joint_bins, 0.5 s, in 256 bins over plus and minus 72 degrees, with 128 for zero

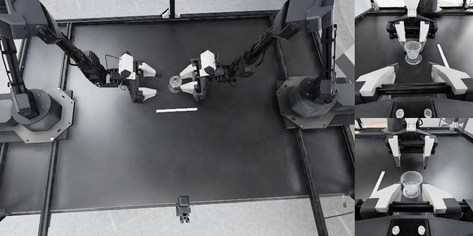R joints -21 31 45 -22 -62 5, 97 -9 27, 1 97 -25, 100 -1 0, 33. L joints 24 26 55 25 -65 -4, 96 61 32, 1 -95 -30, -100 -2 1, 63. Camera -309 15 773, 34 -2 -94, -6 -100 0

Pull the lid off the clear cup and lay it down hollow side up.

129 131 127 129 127 127 117 128 128 128 128 128 128 247
